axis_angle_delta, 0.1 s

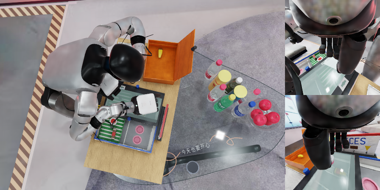R 217 -10 287, -2 36 -93, 91 39 13, 50, tips 7 80 205, -10 182 199, -14 78 131, -32 79 122, -52 87 115. L 29 -1 290, -13 21 -97, 79 61 3, 49, tips -54 -84 192, -71 -184 185, -50 -79 119, -66 -79 108, -83 -83 96. Camera 234 -315 1457, -4 27 -96, 99 16 0

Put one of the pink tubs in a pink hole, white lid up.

right position: 0.0 0.0 -0.7; rotation: -0.98 0.18 -0.01 1.4; gripper: 4.9; index: 0.0 0.0 0.0; little: 0.0 0.0 0.0
left position: -0.1 -0.1 0.0; rotation: -0.19 0.74 0.64 0.6; gripper: 5.7; thumb: 0.0 -0.1 0.0; index: 0.0 0.1 0.0; middle: 0.0 0.0 0.0
